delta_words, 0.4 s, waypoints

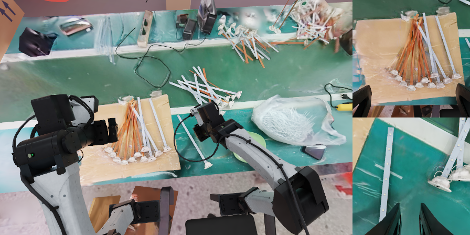R 100 748 257, -21 91 37, 84 -2 54, 23. L -244 522 177, -3 88 47, 100 -1 10, 98. Camera 829, -1 93 38, 100 1 0

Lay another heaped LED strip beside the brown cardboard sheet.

R right 42 up 7 away 142 tipnear 6 ccw 14 tipright 3 open 1 L right 0
